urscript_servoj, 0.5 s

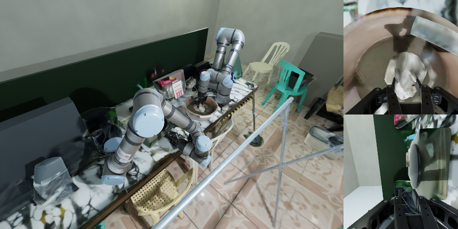R joints -30 -120 -106 -133 142 270, 92 -255 930, -99 -15 0, 0 0 -100, 28. L joints 198 -73 -144 -53 90 113, -36 250 840, 0 0 -100, 10 100 0, 46. Camera 629 -682 1720, -56 49 -67, 66 75 1
servoj([-0.5235, -2.1021, -1.8512, -2.3288, 2.4702, 4.7099]) # right
rq_move(172) # right
servoj([3.4572, -1.2797, -2.5068, -0.9191, 1.5730, 1.9801]) # left
rq_move(121) # left

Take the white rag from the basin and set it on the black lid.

rq_move(170) # right
servoj([3.4624, -1.2699, -2.5047, -0.9384, 1.5681, 1.9849]) # left
rq_move(254) # left
